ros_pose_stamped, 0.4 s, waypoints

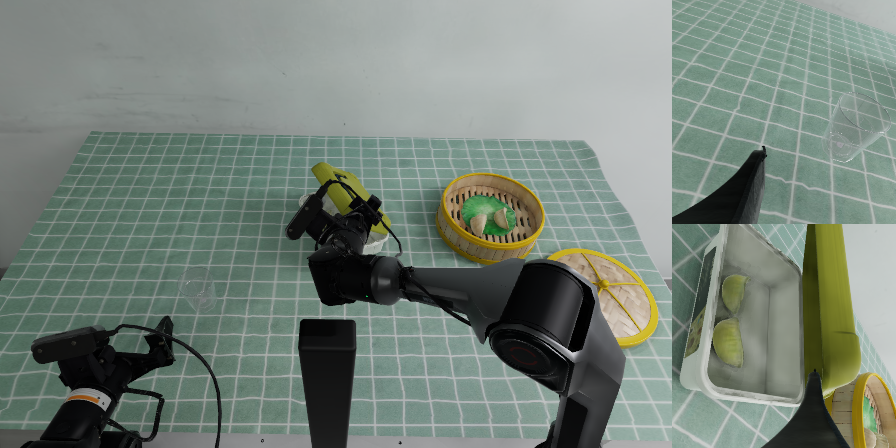R 380 -35 165, 86 -17 -48, 32 -55 77, 55. L 171 307 130, 92 3 -39, 12 -97 22, 100. Camera -128 -4 739, 65 1 -76, 1 -100 1
right_pose: {position: {x: 0.3803, y: -0.0347, z: 0.1651}, orientation: {x: 0.779, y: 0.364, z: 0.413, w: 0.301}}
right_gripper: {position: 0.0549}
left_pose: {position: {x: 0.1714, y: 0.3066, z: 0.1302}, orientation: {x: 0.826, y: 0.114, z: 0.549, w: 0.057}}
left_gripper: {position: 0.0998}

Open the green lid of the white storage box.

right_pose: {position: {x: 0.3941, y: -0.0292, z: 0.1490}, orientation: {x: 0.786, y: 0.355, z: 0.409, w: 0.298}}
right_gripper: {position: 0.0538}
left_pose: {position: {x: 0.1714, y: 0.3066, z: 0.1303}, orientation: {x: 0.826, y: 0.114, z: 0.549, w: 0.057}}
